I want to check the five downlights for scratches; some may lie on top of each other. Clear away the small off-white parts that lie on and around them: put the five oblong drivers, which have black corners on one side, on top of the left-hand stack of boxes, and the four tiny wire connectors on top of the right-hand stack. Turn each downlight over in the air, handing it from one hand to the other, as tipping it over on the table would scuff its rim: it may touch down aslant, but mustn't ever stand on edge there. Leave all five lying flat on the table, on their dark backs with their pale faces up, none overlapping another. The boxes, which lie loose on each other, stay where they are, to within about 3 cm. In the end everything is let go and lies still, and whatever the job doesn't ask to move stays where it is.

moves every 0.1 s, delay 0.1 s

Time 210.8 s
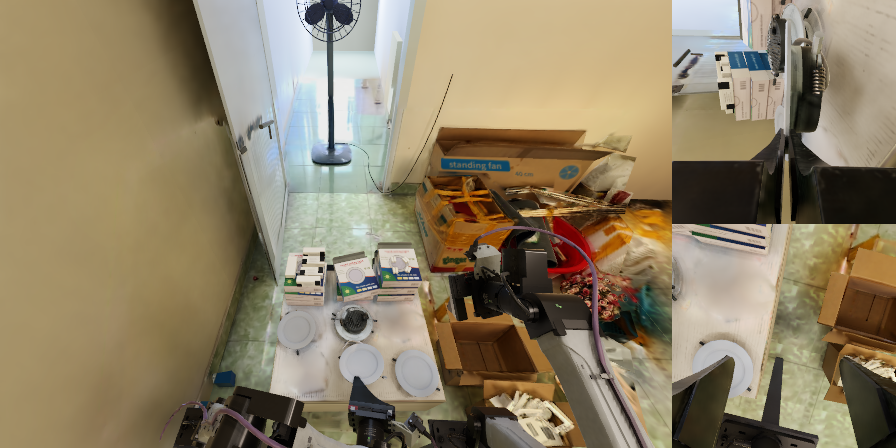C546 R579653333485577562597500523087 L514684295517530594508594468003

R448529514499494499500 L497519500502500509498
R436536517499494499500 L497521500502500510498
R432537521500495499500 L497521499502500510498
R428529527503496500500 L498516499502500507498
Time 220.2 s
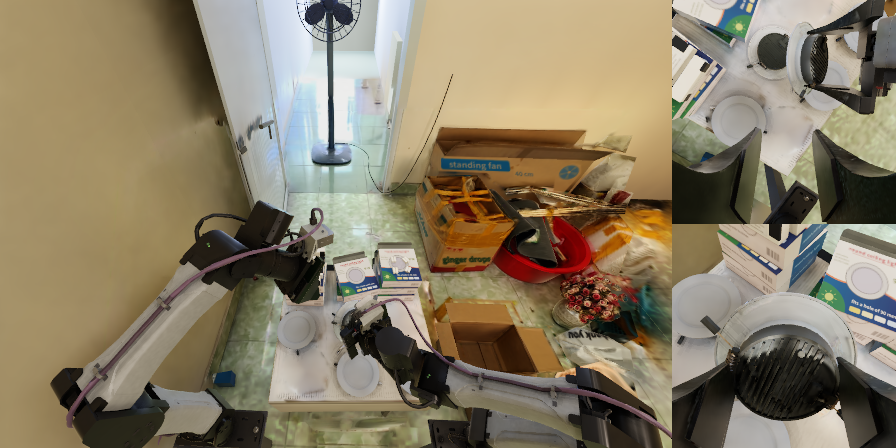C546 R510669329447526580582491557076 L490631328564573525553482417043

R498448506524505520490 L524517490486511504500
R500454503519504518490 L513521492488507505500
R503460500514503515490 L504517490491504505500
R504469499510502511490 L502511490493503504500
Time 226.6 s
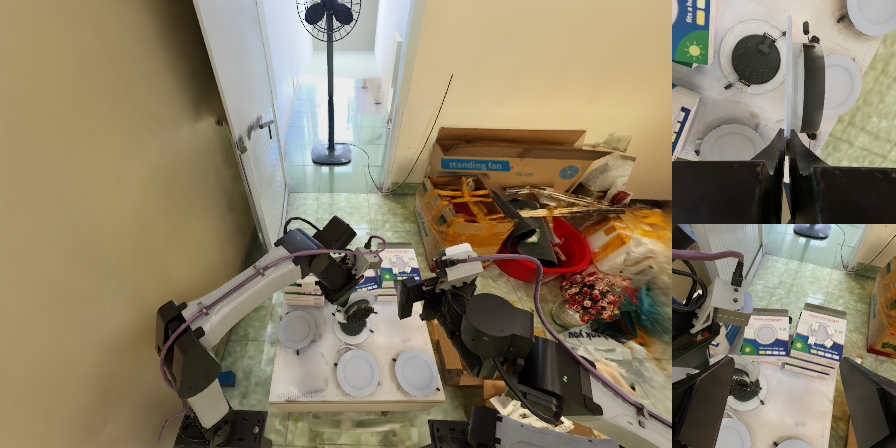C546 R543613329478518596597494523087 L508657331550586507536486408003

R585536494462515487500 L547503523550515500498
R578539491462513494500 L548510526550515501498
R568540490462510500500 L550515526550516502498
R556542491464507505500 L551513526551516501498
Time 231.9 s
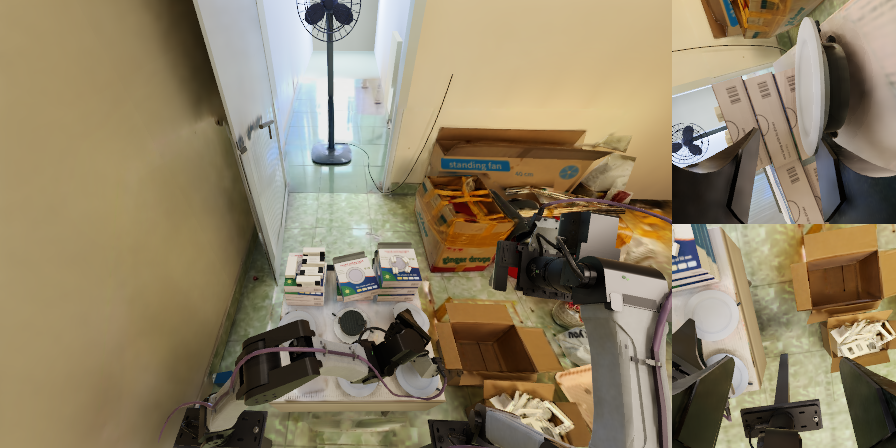C546 R599630332512577563598500481087 L552690338562545565468589469046

L499506499
L495493495500500499500
L490479490500500497500
R492501502503498500500 L483478483499500496500
R485503504506497499500 L479470479499499494500
R470514506506493499500 L478458480499498495500
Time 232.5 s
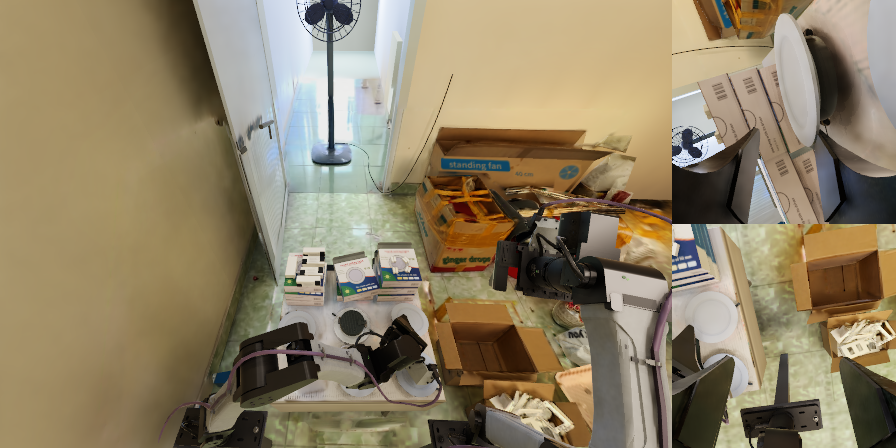C546 R599631332512577563598500482087 L548692334561547564464588469046

R459521509507491499500 L478454483498498497500
R449529515508490500500 L470448494495493496500
R445534521508490501500 L460447502492488495500
R442538526507490501500 L437459509486479489500
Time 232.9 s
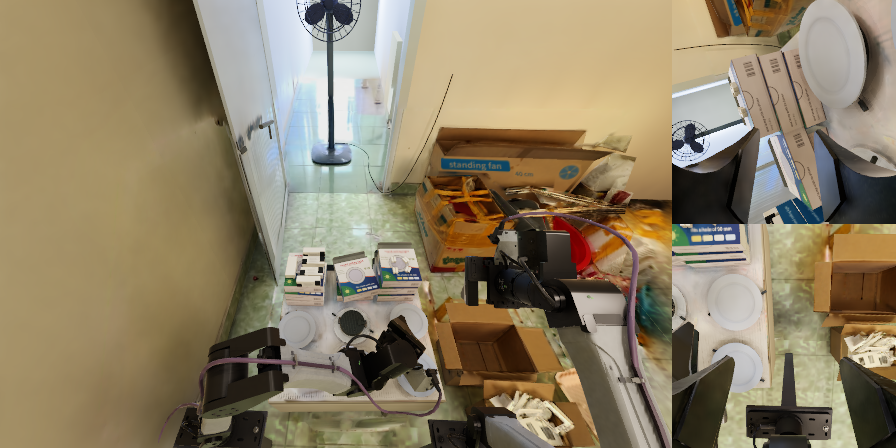C546 R582640331499577564600501500087 L544678328562544564470590467046

R440540530507490501500 L418472512480472485500
R439541531507490501500 L404484513476467482500
R436545531506490501500 L401487514474464480500
R435543530507490502500 L405488508472465478500
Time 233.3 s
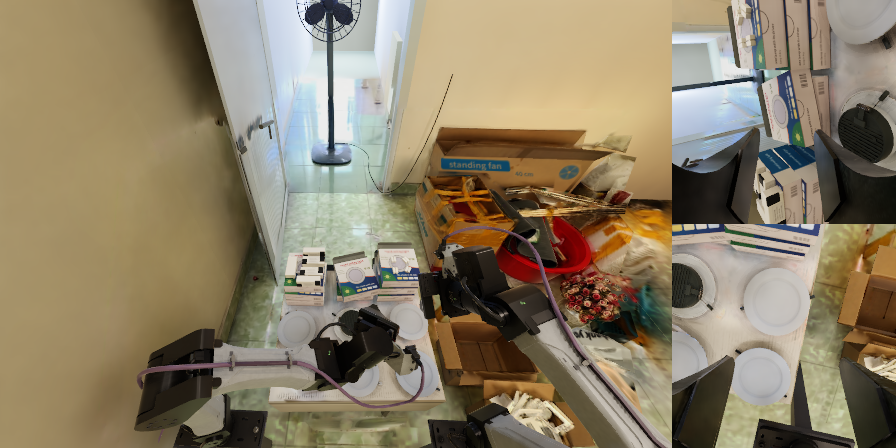C546 R561656334487578561598501520087 L523667330554546571494586449046

R433540529508489503500 L408491503471466477500
R431536528510487505500 L407493501471466477496
R428536526510486505500 L407495499470467478500
R426535524509484506500 L408491497470468477500
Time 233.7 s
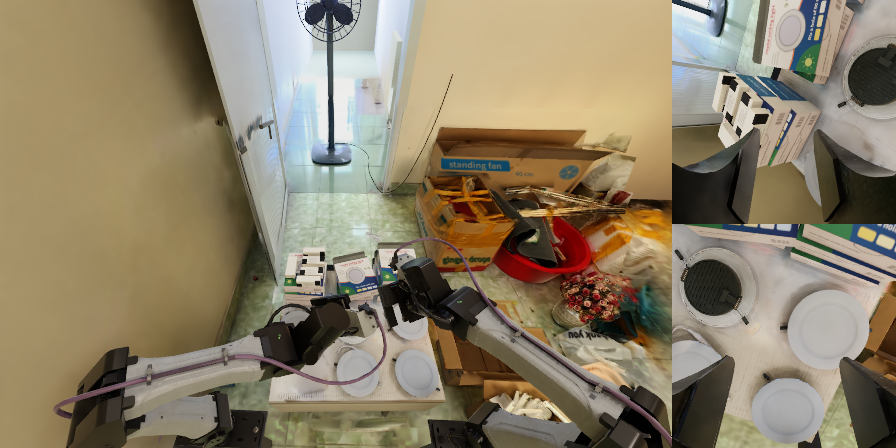C546 R540672337476579557593501538087 L495659334540549578537569437044

R423534523509482506500 L411487495471469476500
R428529523509484506500 L415486492472471475500
R432524522509484506500 L419483490472472474500
R449522518507488504500 L427490488472475476500
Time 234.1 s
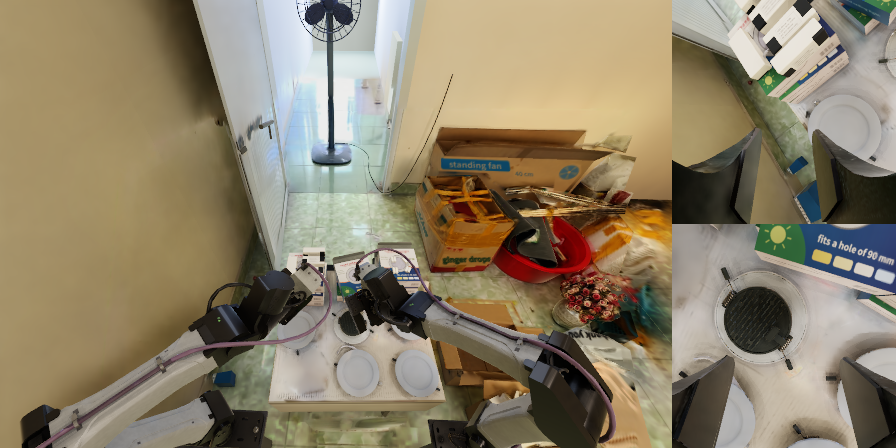C546 R520686341466578553585501553087 L465653338523559578574542447043

R462520516505492503500 L437497486472479478500
R476514511504495502500 L455503484475486481500
R484510508503497501500 L467505484478491482500
R487502506504497502500 L484503484484496486500
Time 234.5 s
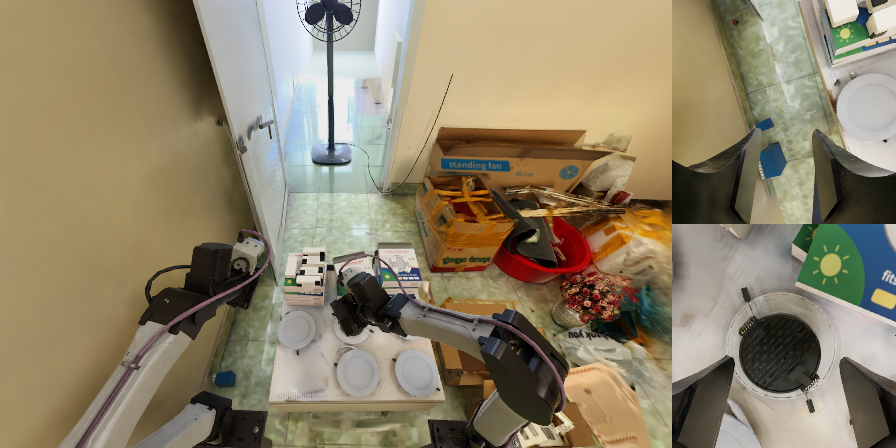C546 R512695343463578550581501559087 L440651340510571570594517469043

R487498506504498503500 L494498484490499489500
R488498505504498503500 L503494486495502492500
R489498505504498502500 L505493488497503494500
R489499504503498502500 L505493490498503495500
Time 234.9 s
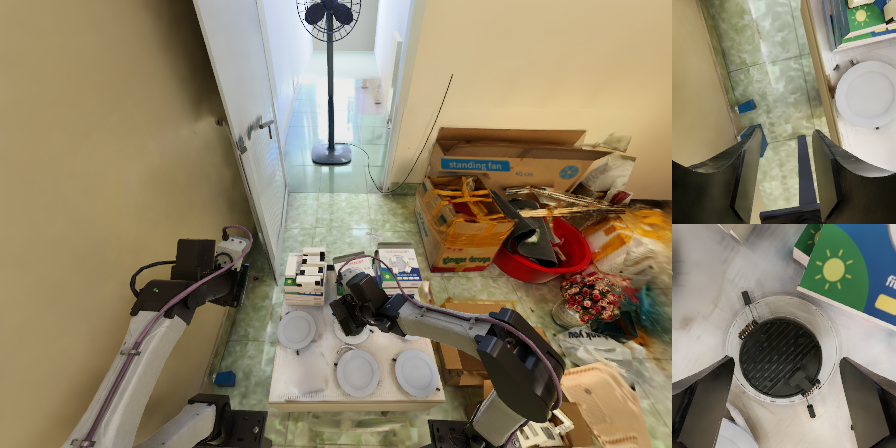C546 R511695344462578550581501559087 L436653339513576563596507473043

R490499504503498502500 L504493490499502496500
R490499504503498502500 L504493491499502496500
R490499504503498502500 L503492491499502496500
R490499504503498501500 L504492491499502496500
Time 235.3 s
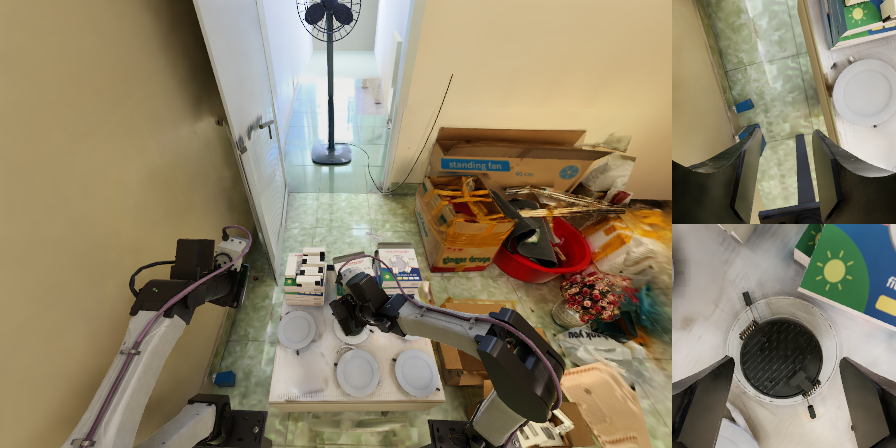C546 R511695343462578550581502559087 L436653338514577563596505472043

R490499504503498501500 L503492491499502496500
R490499504503498501500 L503492491499502497500
R491500504503498501500 L503492492499502497500
R491500503503498501500 L504492492500502497500
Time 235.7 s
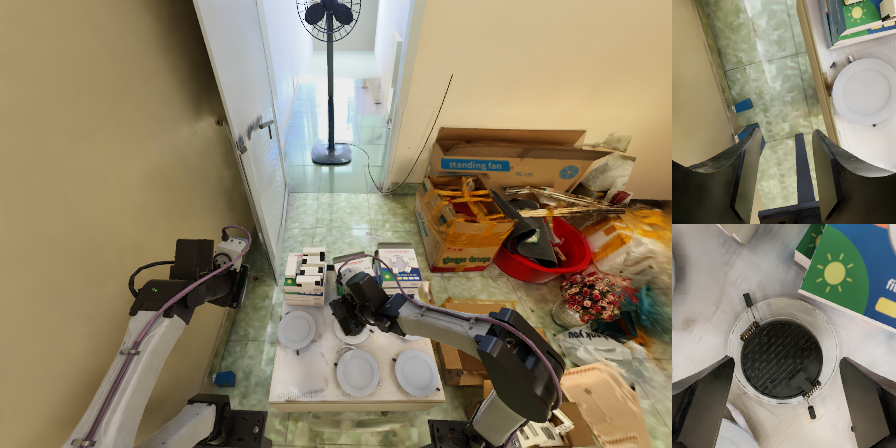C546 R511695344462578550580502559087 L436653338514577562596505472043

R492500503503499501500 L504492492500502497500
R493498503503499502500 L503492492500501497500
R493499504503499501500 L503492492500501497500
R494499503 L503492492500501497500
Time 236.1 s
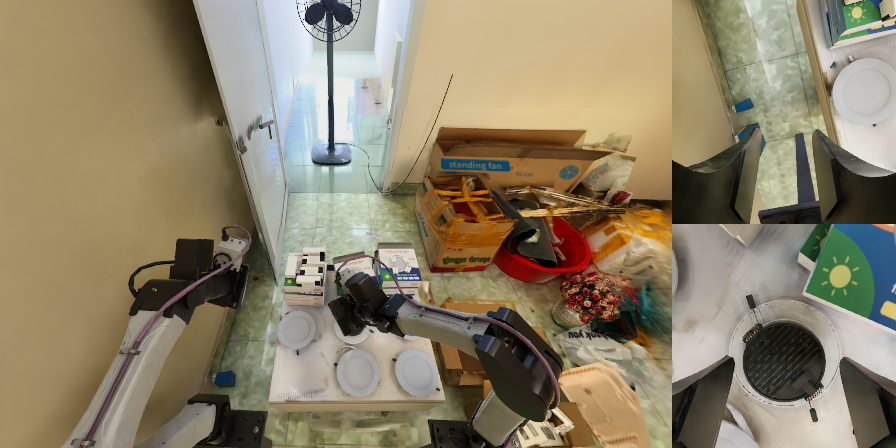C546 R510695344461577550580501560087 L436653338514577562596505472043

R494499503 L503493492500501497500
R494499503 L503493492499501497500
R494499503 L504493492500502497500
R494499503 L503492493500501497500
R494499503 L503493493500501497500
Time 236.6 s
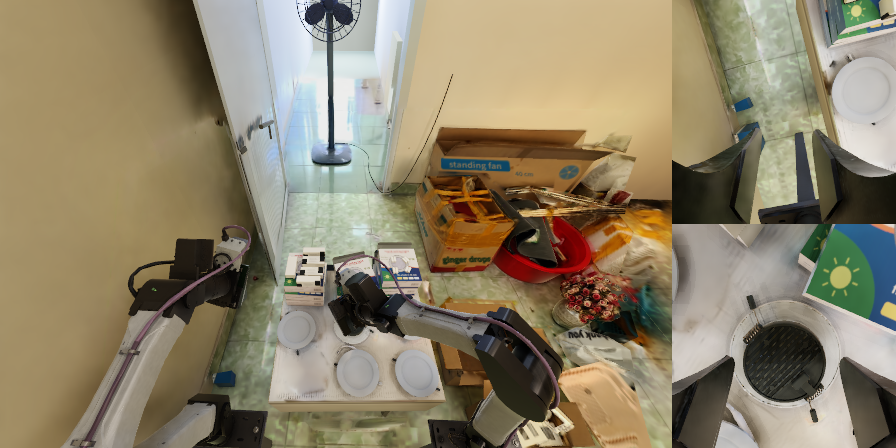C546 R510695344461577550580501560087 L436653338515577562596505472043

R495499503 L503493493500501497500
R497499503 L503493494500501497500
R499499503 L503493494500501497500
L503493494500501497500
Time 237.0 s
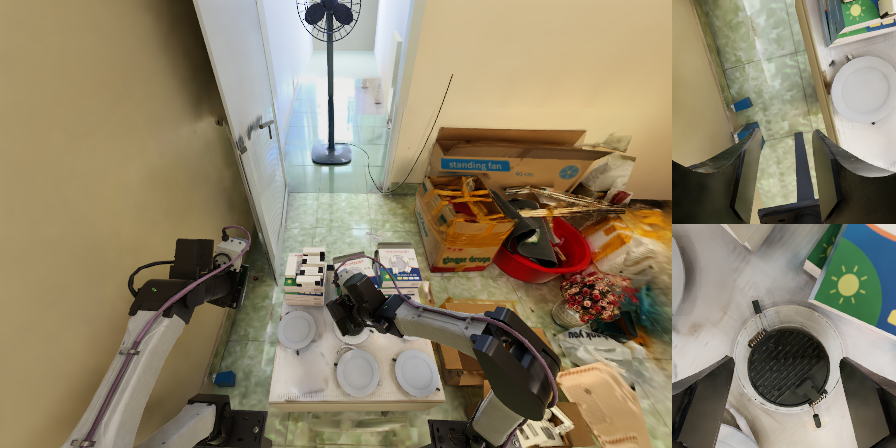C546 R508695344460576551579501561087 L436653338515577562596505471043

L503493494500501497500
L503493494500501497500
L502494495
L501496495
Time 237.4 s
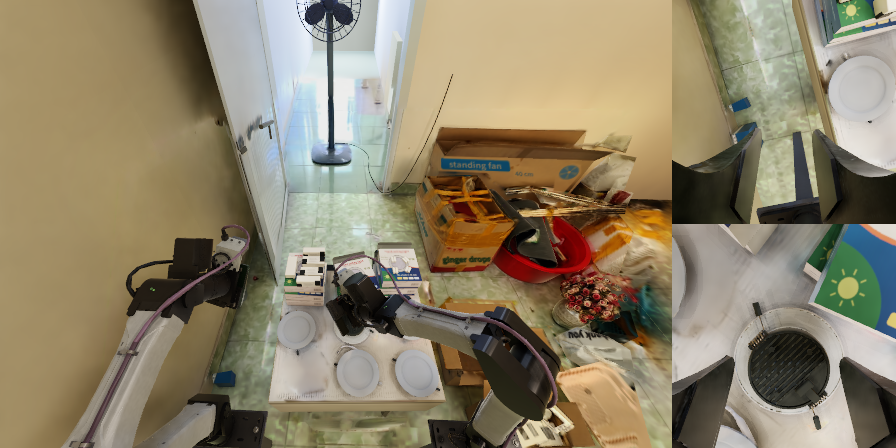C546 R508695344459576551579501561087 L437652337516577562596503471043

L501498496
L500498498
L500498499
L500498499
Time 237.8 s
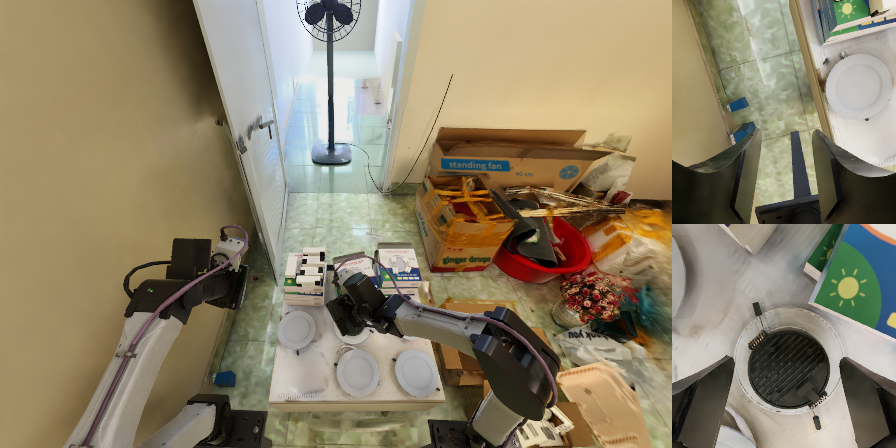C546 R508695344459576551579501561087 L437651336517577561595502470043

R502507499498501499500 L500498499
R503514498497501497500
R504522497495501496500
R505526496494501495500
R505522496495501495500
R504517497496501496500
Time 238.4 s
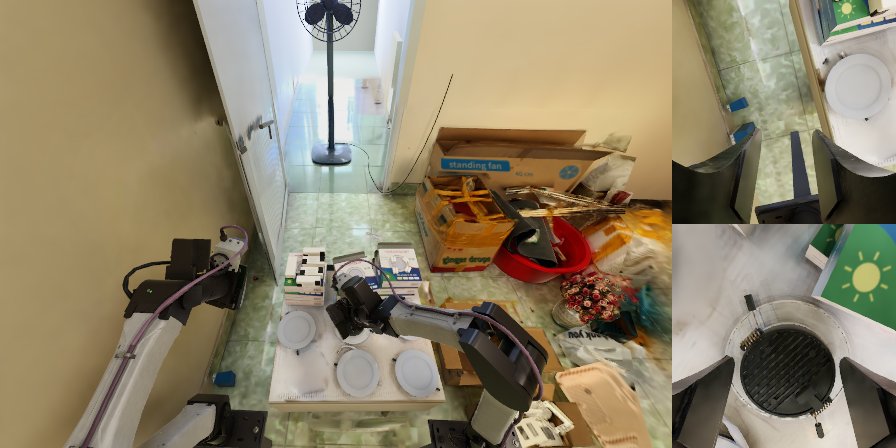C546 R509702343463580547579500561087 L437651336517577562595502470043

R503510498497501498500
R503507498
R503504498
R502503498
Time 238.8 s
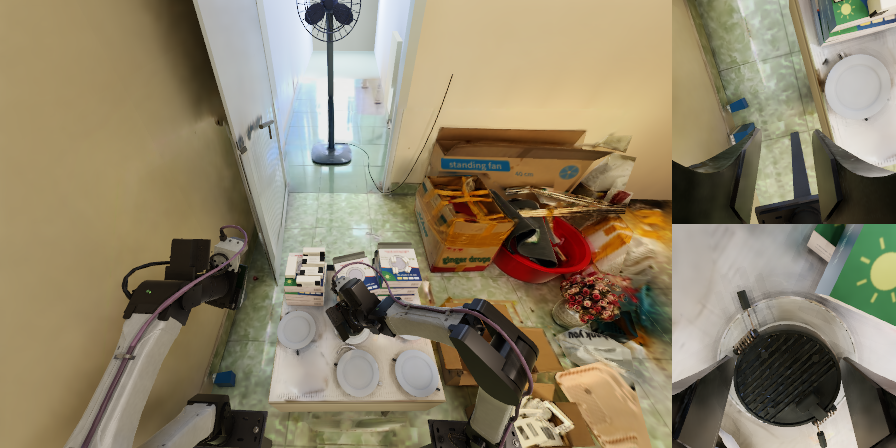C546 R510706343465582546579500561087 L437651336517577562595502470043

R502503498499500499475
R502503498499500499475
R502503498499501499484
R503503498499501499488
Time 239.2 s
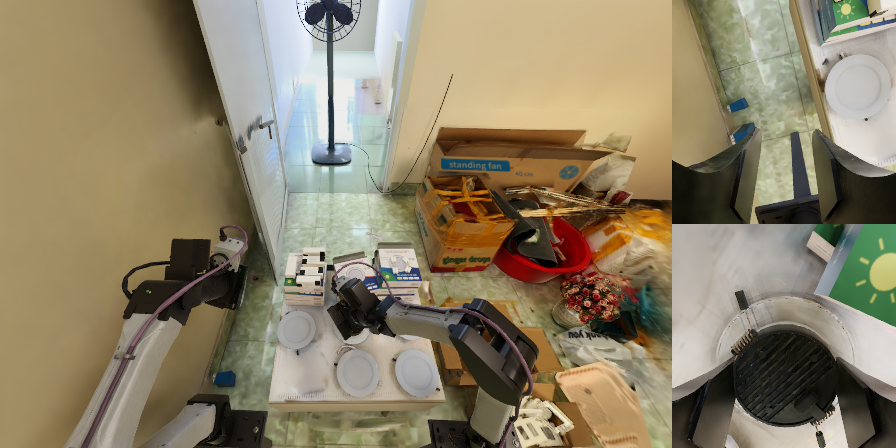C546 R510706343465582546579500561075 L437651336517577562595502470043

R503503498499501499488
R503503498499501499488
R509494493500501501490 L508498498499503499500
R516485489502501503490 L517496497498507498500
R522472487505501505490 L535489493496513496500
R525460486507501507490 L550486489493518493500
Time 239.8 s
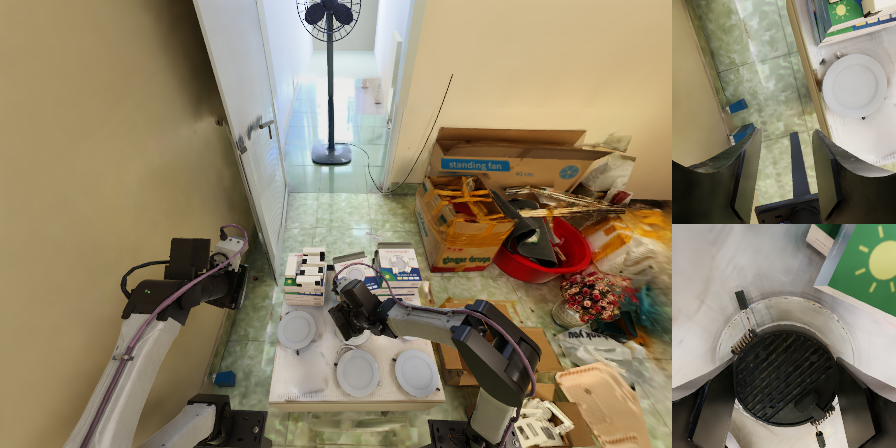C546 R512705341465582546579500561075 L439649336520576562595502468043

R517441492516503513490 L563482484489523492500
R511433492522504517490 L569482480487525491500
R503431489529506521490 L572481477486527491500
R494429489535508526490 L573481475485528491500
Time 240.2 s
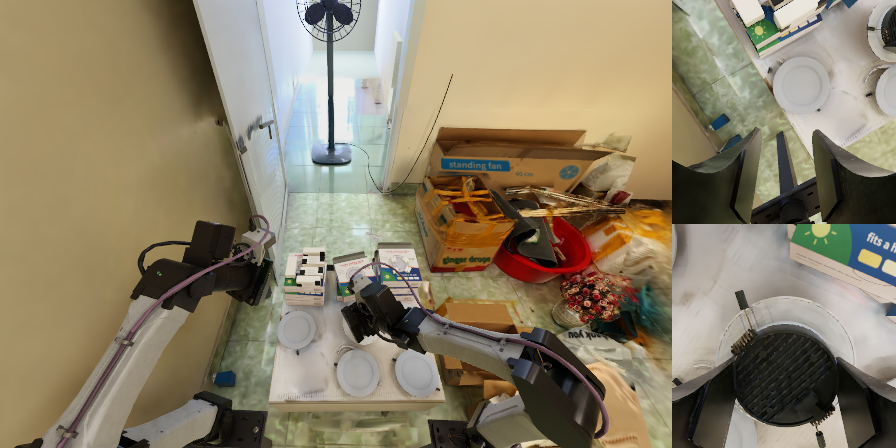C546 R518687337456567560580499559075 L462638333544576548580491441043

R489427490539509529490 L571481474485528492500
R489422493541511531490 L571482474485529492500
R491424499540512530490 L564485474486527494500
R492427500538512529490 L558487476487526495500
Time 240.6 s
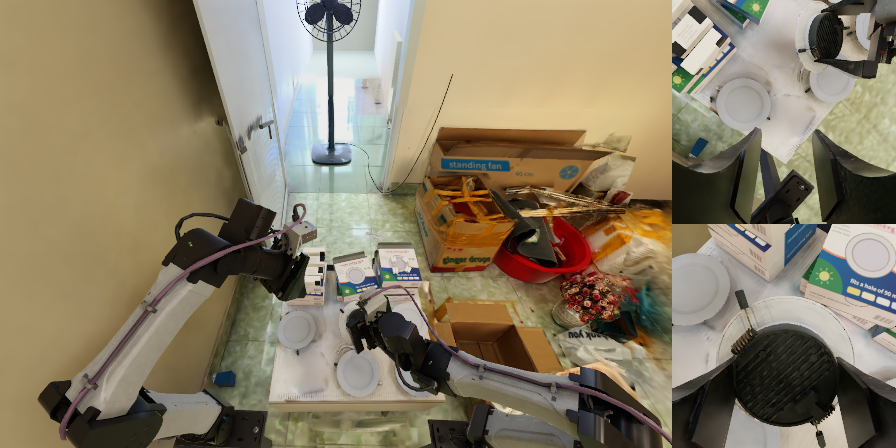C546 R513674332447537576581497558075 L482630329560575527561479423043

R495430501534511528490 L544499484487520498500
R495432501530509526490 L534511492487515501500
R499442500523507522490 L520519496489509503500
R503450499518505519490 L512521497491506504500
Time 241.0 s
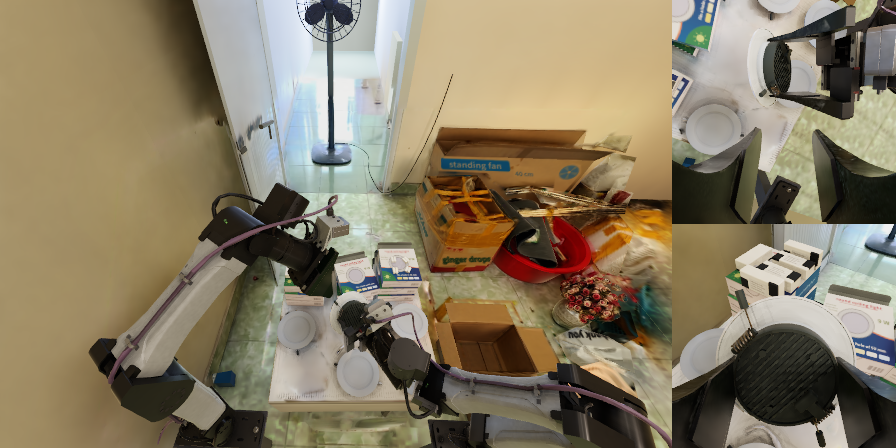C546 R507657331448498585585499552075 L497627327567574508545468416043

R507464498512503514490 L507515495494504503500
R508478498508502509490 L505511495495504502500
R506489497505501505490 L505511495496504502500
R505495496503500503490 L505511496496504502500
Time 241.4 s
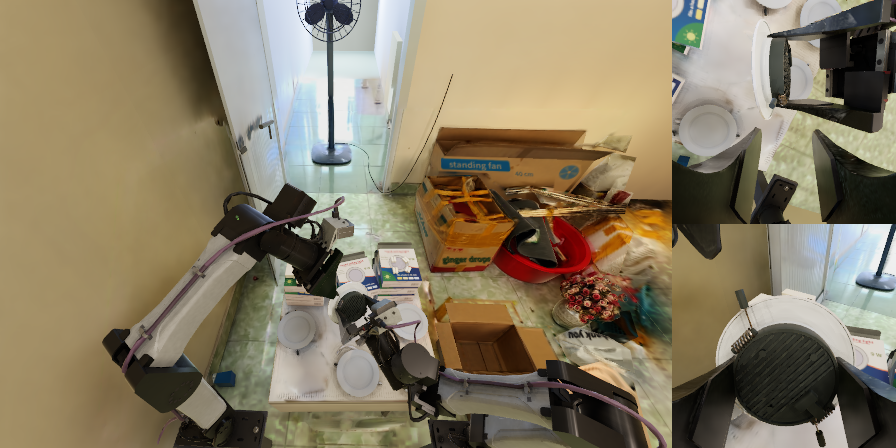C546 R507649332451485586587503550075 L497628327567574506544467417043

R504497496 L505511496496503503500
R504498496 L504511497496503503500
R504498496 L504511497497503503500
R504498496 L505510497497503502500
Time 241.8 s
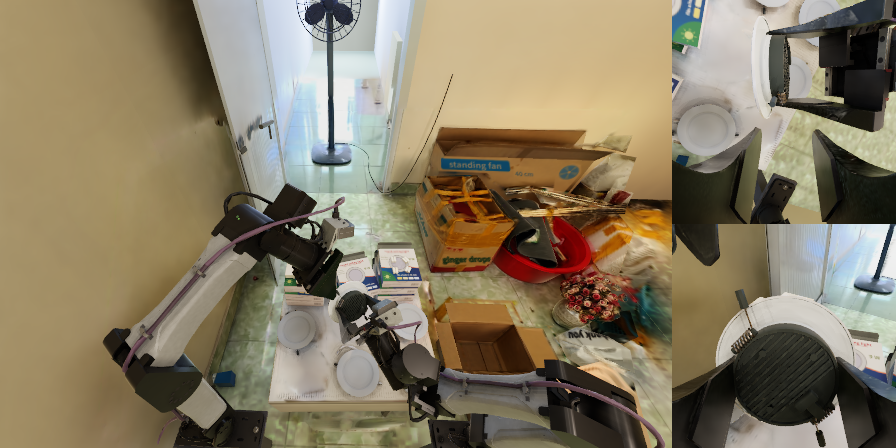C546 R508648332452484586587503549075 L497629327566575505544466417043

R504498496 L505510497497503502500
R504498496 L505510497497503502500
R504498496 L505510497497503502500
R503497496 L505510497497503502500
R502495497 L505510497497503502500
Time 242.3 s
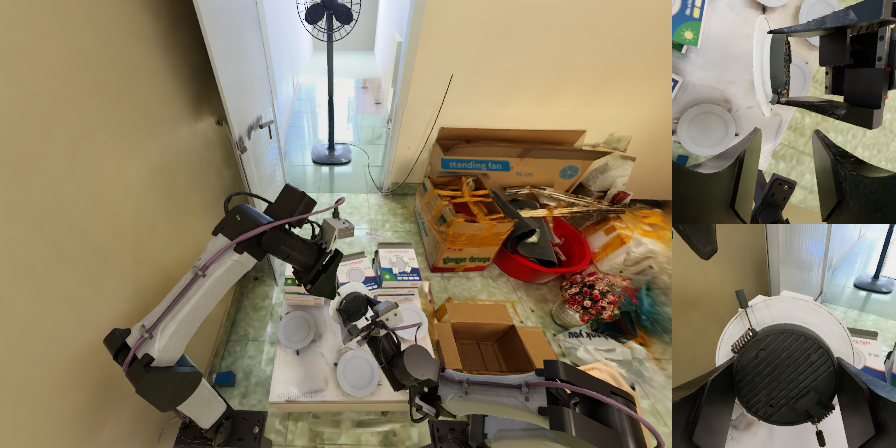C546 R508649332451484586587503550075 L497629327566575505544466417043

R502494498 L504510497497503502500
R502494498 L502508498498502502500
R502495499 L500505498
R501495499 L499504498
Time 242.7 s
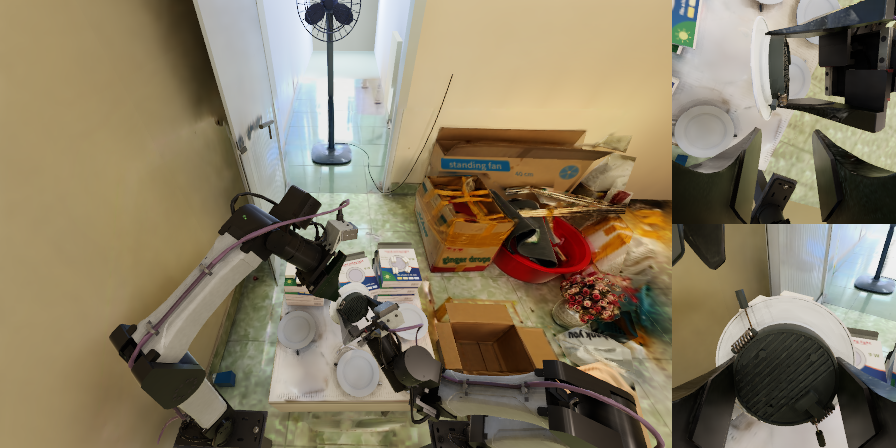C546 R508649331451484586587503550075 L498630327566575503543466416043

R502495499 L499504498
R502495499 L499504498
R502495499 L499504498
R502495499 L499504498
R502495499 L499504498
R502495499 L499504499
R502495499 L499503499
R502495499 L499503499
R501496499 L499503500
L500503500
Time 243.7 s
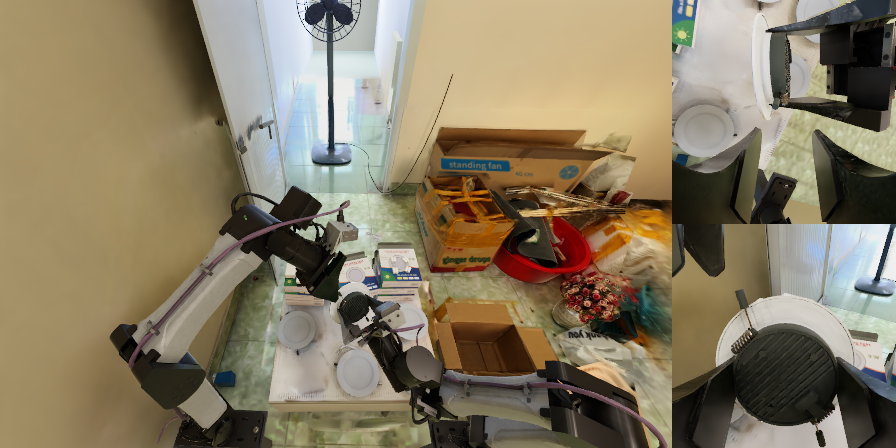C546 R509648331452483586587504550075 L498630326566576502542466416043

L500503500
L500502500
L501507501498500502500
L502512503496500503500
L505520506494500504500
L506525508493500505500
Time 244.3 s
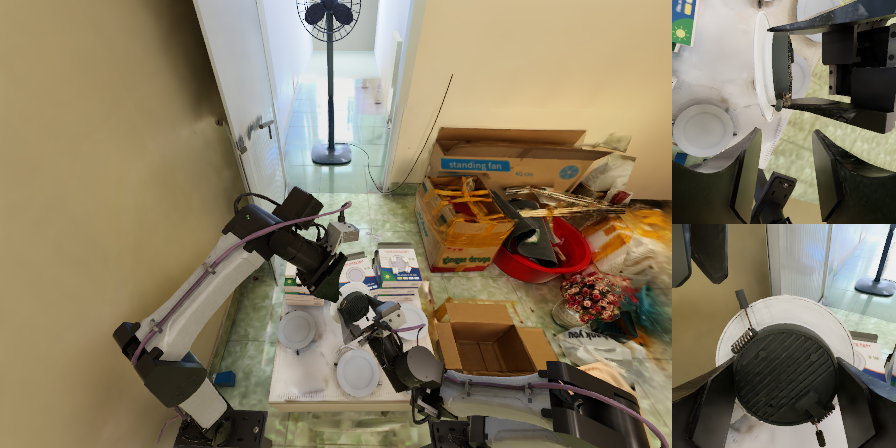C546 R509648331452482586587504550075 L499633327564577500543464417043

L507528508492500506500
L506528509492500506500
L505523507494500505500
L504517505495500504500
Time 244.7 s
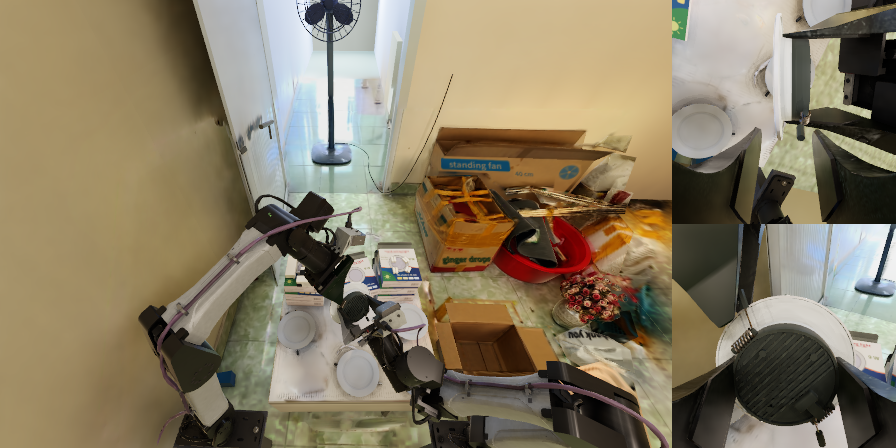C546 R509648331452482586587504550075 L501640330560580494545461420043

L501509502497500502500
L500504501
L499501500499500500460
L499501500499500500460
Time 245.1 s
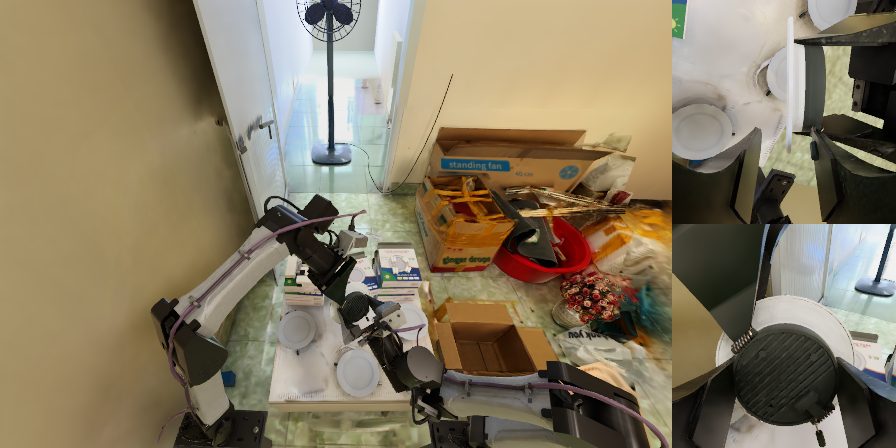C546 R509648331452482586587504550075 L502643330558581492545460421033

L499501500499500500477
L499501501
L499501501
L499501501
R500501500500500500514 L499501501
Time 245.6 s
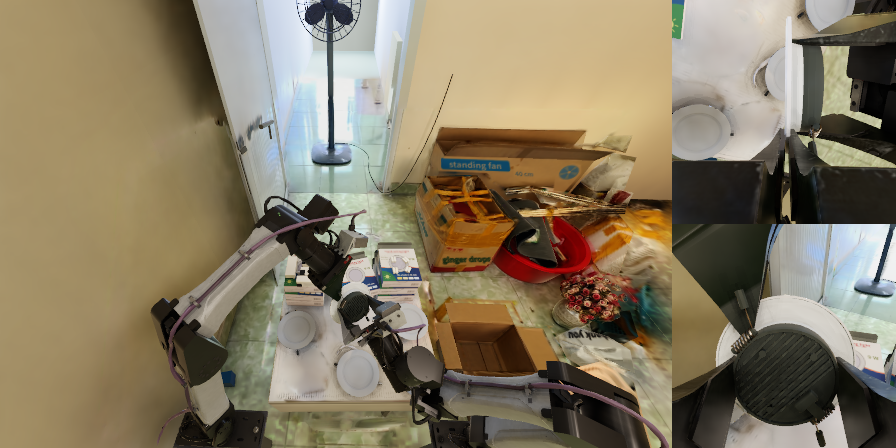C546 R509648331452482586587504550075 L502643330558581491545459421003

R500501500500500500514 L499501501
R500501500500500500511 L499501501
R500503500
R500504500
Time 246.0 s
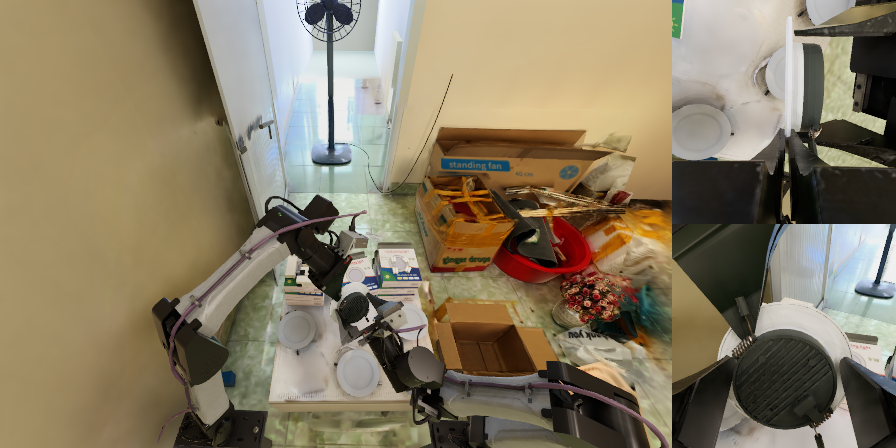C546 R509647331452481586587505550087 L502644330558581491545459421003

R500504500
R505499493
R511493486
R518489477498501498500
R523491474497502496500
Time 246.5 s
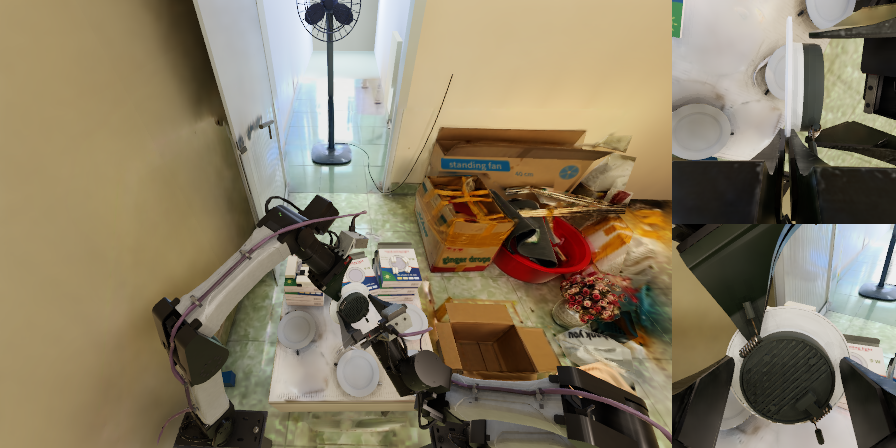C546 R510643328451478584585507551087 L502644330558581491545459421003

R529498486491504493500 L496504509502499500498
R534504501485506491500 L492510517503499501498
R537515508480505487500 L497511516517503502498
R536521509477504486500 L504512513530506504498
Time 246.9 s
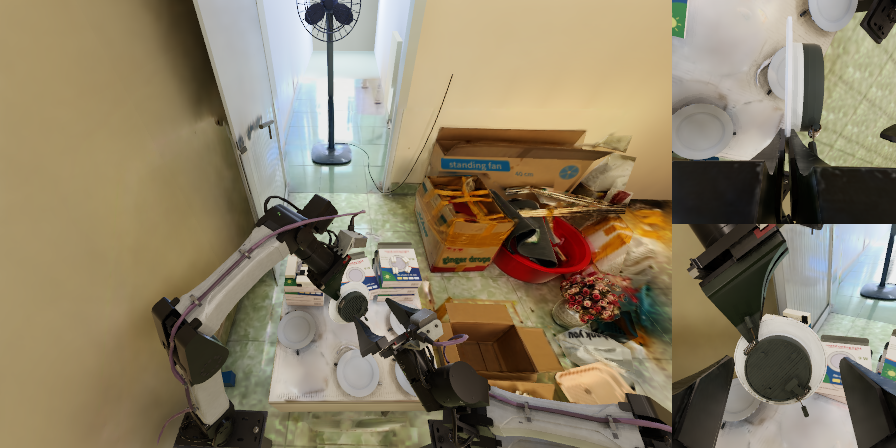C546 R521635322453479586586513550087 L501645332557581492545460420003

R539530507474503483500 L511515510541510505498
R540536504471501481500 L518506509550513504498
R549538503467501480500 L521501517554512502498
R557537501463501480500 L521502525555510502498
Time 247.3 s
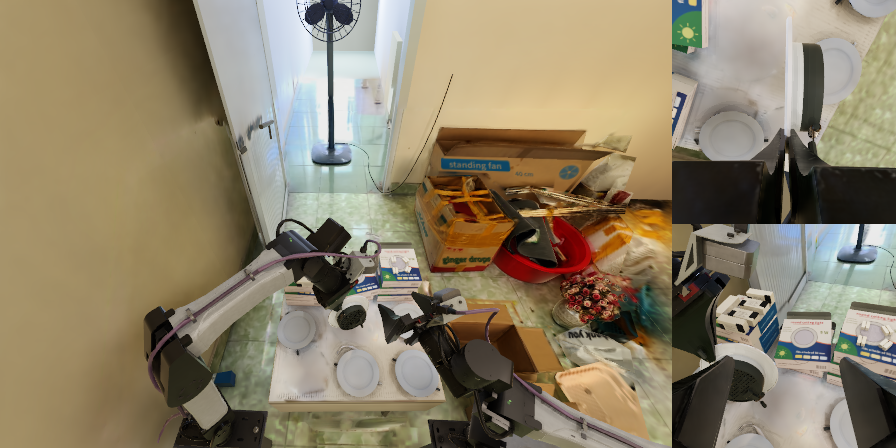C546 R536635328461499592591513539087 L503655328548587508535489407003

R563544501457501479500 L522504530555509502498
R564549498451500478500 L522503530555509502498
R558550493450497481500 L523498529556509500498
R551547489451494485500 L524491529557508498498
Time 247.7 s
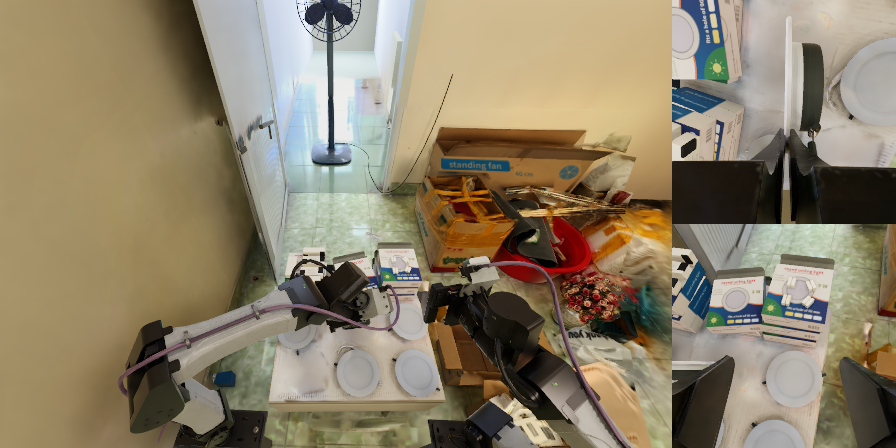C546 R565641336482540590598504518087 L508669328543582538512536408003

R542537484459493490500 L525494528556509499498
R535525482467494493500 L527498528555509500498
R520518483476493495500 L526493525552508499498
R510511484483493497500 L525490523549507497498
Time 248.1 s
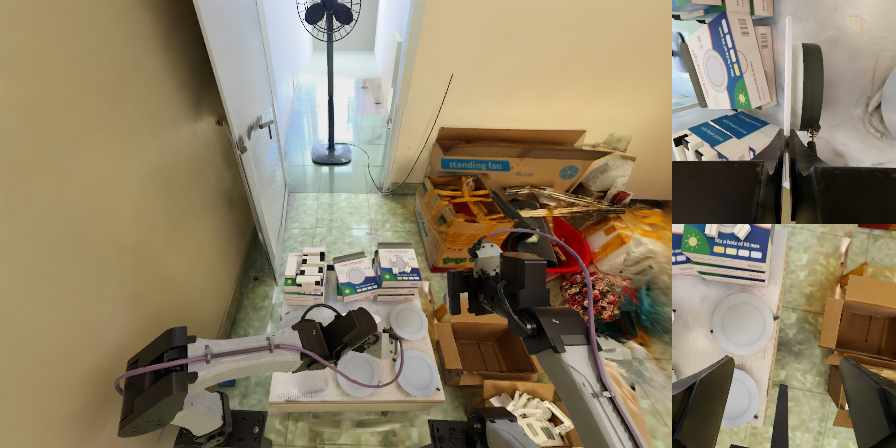C546 R579651337490568572599499515087 L512678329545567559493568427003

R502507487489494499500 L522486519541506496498
R500504489492496500500 L521482517534505495498
R498502491494497501500 L517477515525501493498
R498501492495498502500 L510478512517498493498
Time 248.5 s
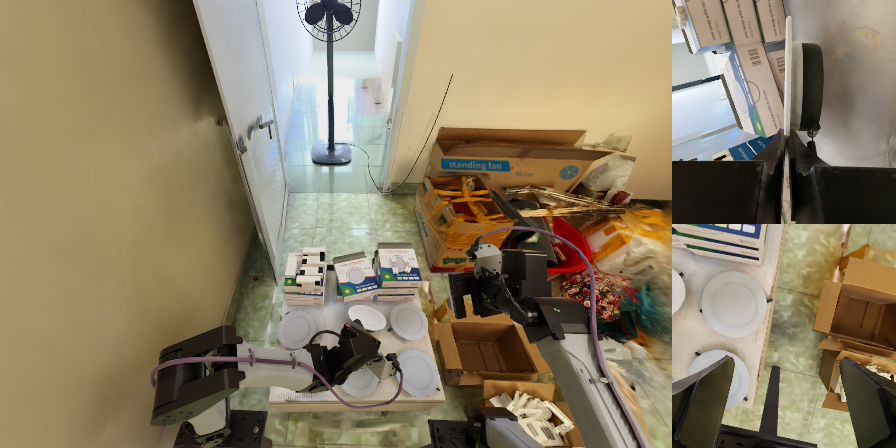C546 R581653335489574567598497519087 L517686332550551570477586454003

R498500493495498502500 L504478509512496492498
R499500494495499502500 L500480507509496493498
R499500494495499502500 L499484505507495494498
R499500494495499502500 L498486504506495494498
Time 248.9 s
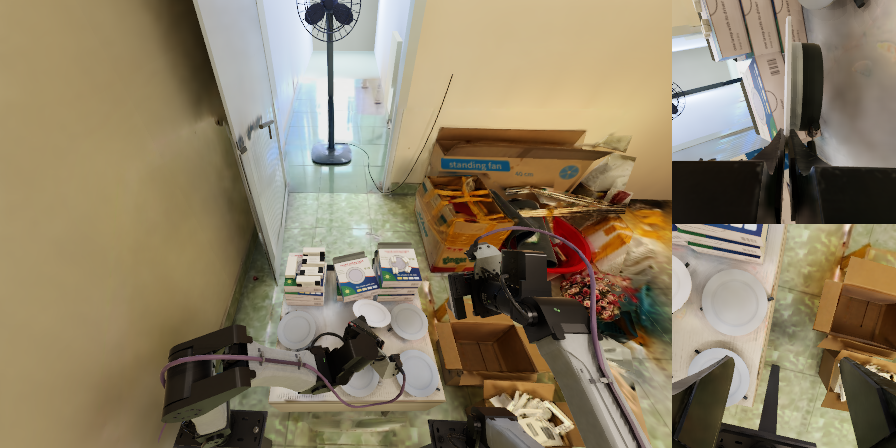C546 R581653334489574566598497520087 L520684334552545573478589461003

R499500494495499502500 L497487504506495494498
R499500494495499502500 L497487504506495494498
R499500494495499502500 L497487505506495494498
R499500494495499502500 L497488504506495495498
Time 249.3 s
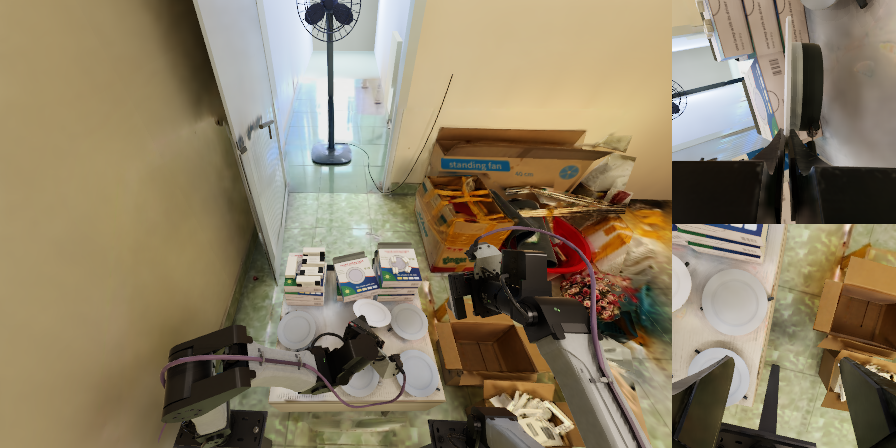C546 R581653334488574566598498520087 L520683334552544573478589461003

R499501494496499501500 L497488504505495495498
R499502495497500501500 L497488504505495495498
R499502496 L497488504505495494498
R499501498 L497488504505495495498
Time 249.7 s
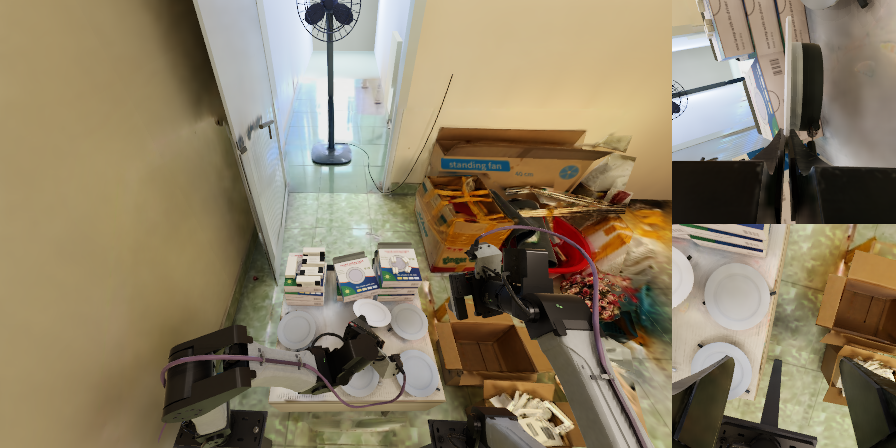C546 R581653333487576564598499521087 L520683334552544573478590461003

L497488504505495495498
L497488504505495495498
L497488504505495495498
L497488504505496495498
L498489504505496495498
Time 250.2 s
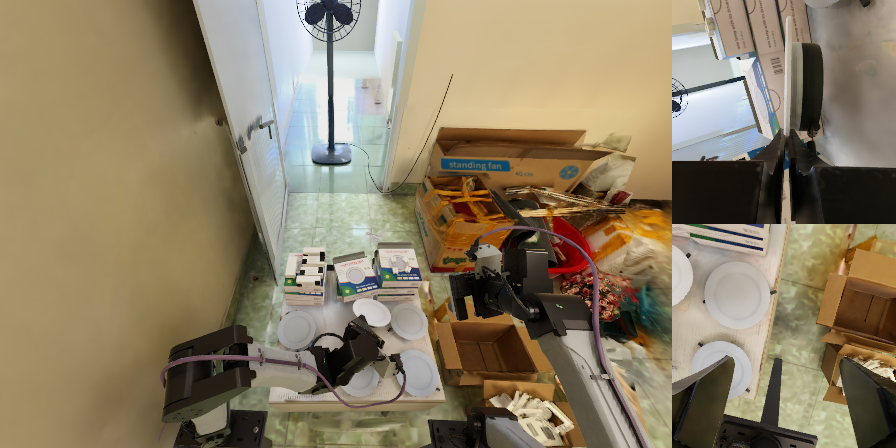C546 R581653333487576563598499521087 L520683334551544574479590462003

L498491503504497495498
L499492502503498496498
L499493502502498497498
L499494501502498497498
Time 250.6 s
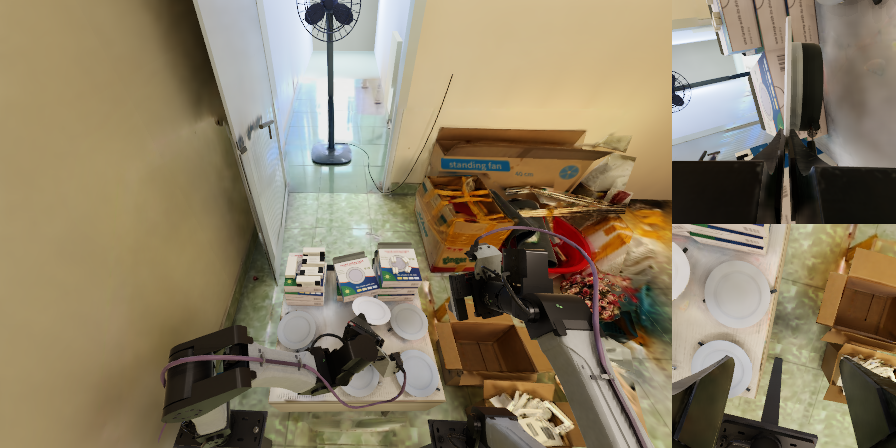C546 R581653333487577563598499521087 L519682335551541575481591463003

L499494501502498497498
L499494501502498497498
L499494502502498497498
L499494502502499497498
L500494501502499497498
L500495501502499498498
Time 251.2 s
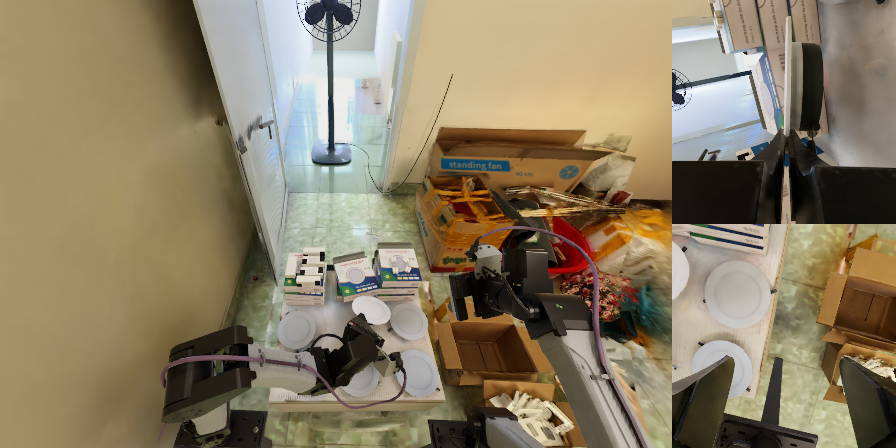C546 R581653333487577563598499520087 L519682335551541576481591464003

L500495501502499498498
L500495501
L500499501
L499503501501499500498
L498512500500499502498
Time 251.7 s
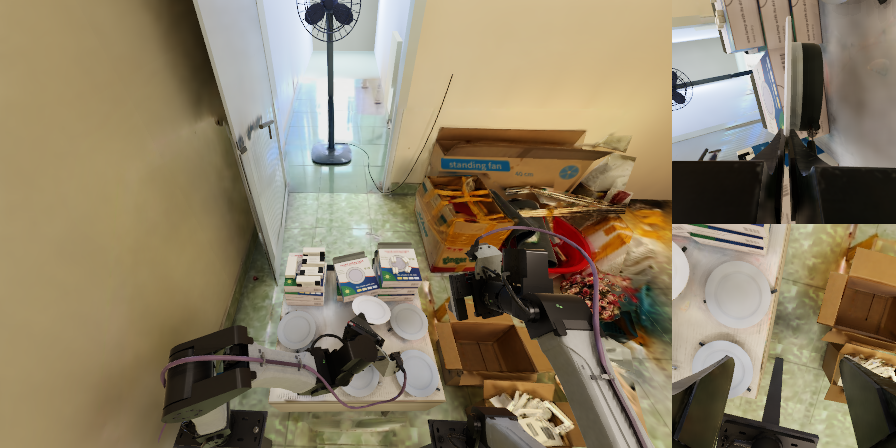C546 R581653333487577563598500520087 L519681335551540576482591464003

L497518500499499504498
L496522500499499505498
L496522499499499506498
L496518499499499504498
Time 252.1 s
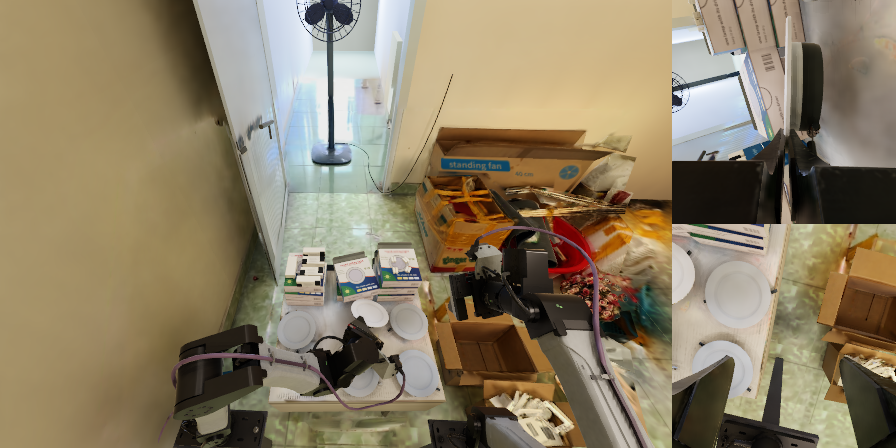C546 R581653333487577563598500520087 L519687334548544576477590462003

L497513499500499503498
L497507500
L498503500
L498500501501499499540
